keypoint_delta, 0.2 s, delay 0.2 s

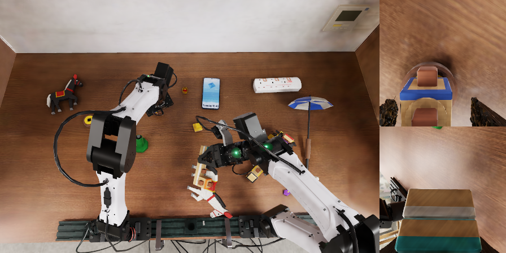R 56 705 188, -77 64 -1, 62 75 23, 31. L -120 817 435, -12 96 24, 87 -1 49, 62. Camera 860, 1 92 39, 100 -1 0

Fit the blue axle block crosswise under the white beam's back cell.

R500500500519523507481476493 L496499502502500502494500498
